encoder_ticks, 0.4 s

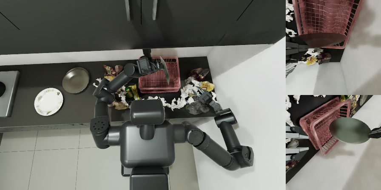R joints 67 -50 -41 -118 -24 -17 26, 334 -393 210, 80 49 -34, 59 -66 46, 22. L joints -56 12 -49 -101 142 16 80, 458 -133 335, 29 -61 -74, 4 -76 64, 2. Camera -28 18 1238, 30 -1 -95, -3 -100 0
2810,1484,1577,700,1770,1860,2340,22,1410,2186,1488,900,3669,2233,2964,2

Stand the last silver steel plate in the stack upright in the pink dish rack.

2810,1484,1577,700,1770,1860,2340,22,1235,2098,1346,1131,3721,2351,2938,0
